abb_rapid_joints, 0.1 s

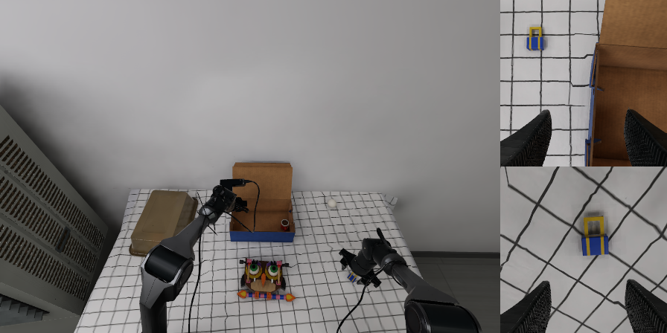R joints -3 85 -41 -2 48 47, 231 -316 70, 2 -1 -100, -77 -64 -1, 54. L joints -24 111 -91 12 50 -34, 455 138 149, 44 2 -90, 7 -100 1, 54. Camera -67 48 936, 69 1 -73, 1 -100 0
T_ROB_R: MoveAbsJ [-3.5,85.0,-41.0,-1.8,48.1,47.0], vmax, fine, tool0;
T_ROB_R: g_MoveTo 54.2;
T_ROB_L: MoveAbsJ [-23.5,111.3,-91.0,11.9,49.7,-33.9], vmax, fine, tool0;
T_ROB_L: g_MoveTo 54.2;

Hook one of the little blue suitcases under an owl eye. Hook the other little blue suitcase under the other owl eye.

T_ROB_R: MoveAbsJ [-4.3,84.1,-39.7,-4.7,46.4,46.0], vmax, fine, tool0;
T_ROB_R: g_MoveTo 55.1;
T_ROB_L: MoveAbsJ [-18.0,116.9,-96.1,8.5,50.3,-26.6], vmax, fine, tool0;
T_ROB_L: g_MoveTo 54.5;
